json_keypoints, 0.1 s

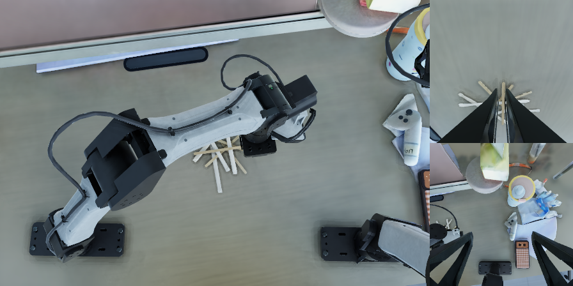R 275 -354 307, 47 1 -88, 1 -100 -1, 98. L 218 -65 38, 0 1 -100, -99 -16 0, 14. Camera 1 -1 856, 25 2 -97, 2 -100 -2
{"right": {"points": [218.3, -355.3, 413.0, 274.2, -294.8, 307.7, 274.8, -413.0, 306.4]}, "left": {"points": [217.7, -66.4, 158.0, 201.1, -67.4, 37.9, 234.5, -62.0, 38.0]}}

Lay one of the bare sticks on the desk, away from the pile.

{"right": {"points": [218.3, -355.3, 413.1, 274.3, -294.8, 307.7, 274.9, -413.0, 306.4]}, "left": {"points": [215.4, -69.3, 154.3, 199.9, -71.0, 34.2, 232.4, -65.8, 34.5]}}
